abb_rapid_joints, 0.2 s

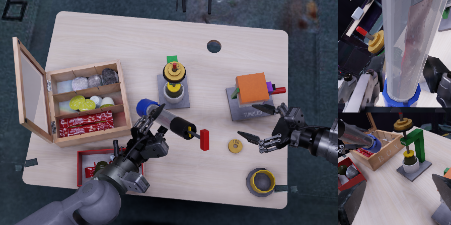R joints -39 13 -14 100 64 -3 -44, 452 -180 216, 34 85 -40, 89 -43 -16, 88. L joints 60 -48 14 -128 17 33 -3, 455 30 204, 85 -43 -30, -51 -50 -70, 41. Camera 169 -5 1165, 29 3 -96, 9 -100 0
T_ROB_R: MoveAbsJ [-39.0,12.8,-13.9,99.7,64.0,-3.4,-43.8], vmax, fine, tool0;
T_ROB_R: g_MoveTo 87.7;
T_ROB_L: MoveAbsJ [59.9,-48.1,14.0,-127.6,16.8,33.3,-2.6], vmax, fine, tool0;
T_ROB_L: g_MoveTo 40.5;

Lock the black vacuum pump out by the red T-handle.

T_ROB_R: MoveAbsJ [-37.7,11.8,-13.7,97.5,62.0,-3.8,-46.9], vmax, fine, tool0;
T_ROB_R: g_MoveTo 88.2;
T_ROB_L: MoveAbsJ [60.6,-50.5,13.8,-128.6,17.3,34.5,-0.3], vmax, fine, tool0;
T_ROB_L: g_MoveTo 0.0;
